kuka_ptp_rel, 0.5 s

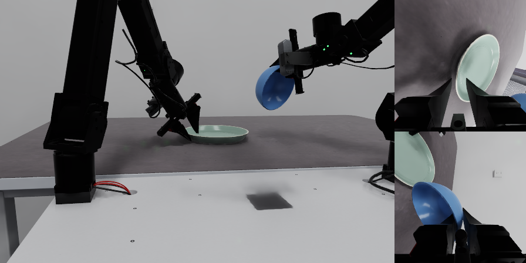R joints 15 65 31 23 -12 -93, 359 -177 215, 87 44 -21, 18 10 98, 9. L joints -28 107 58 -9 18 -64, 356 62 26, 31 -50 -81, 43 -69 59, 32. Camera -495 183 196, 97 -15 -19, -16 -99 1

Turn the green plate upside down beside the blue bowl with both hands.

R: GRIP(0.0)
L: PTP_REL {A1 0.12, A2 0.16, A3 0.07, A4 -0.04, A5 0.20, A6 0.03}
L: GRIP(0.0)
